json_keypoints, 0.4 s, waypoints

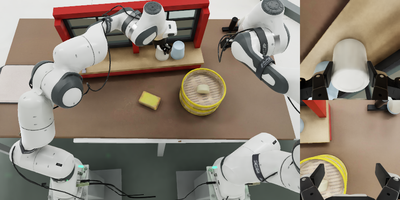R 489 -399 266, 28 2 -96, 6 -100 0, 88. L 583 -72 136, 15 -13 -98, 66 75 0, 61. Camera -175 -22 1135, 42 1 -91, 0 -100 -1
{"right": {"points": [456.0, -400.6, 381.0, 485.8, -344.9, 265.7, 492.7, -452.3, 265.8]}, "left": {"points": [564.6, -56.6, 253.1, 609.9, -42.2, 135.8, 556.4, -102.7, 135.4]}}

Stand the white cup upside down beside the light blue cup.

{"right": {"points": [456.1, -400.6, 380.9, 485.9, -344.9, 265.6, 492.8, -452.3, 265.7]}, "left": {"points": [561.1, -53.6, 266.2, 615.0, -29.0, 148.8, 543.7, -109.6, 148.5]}}
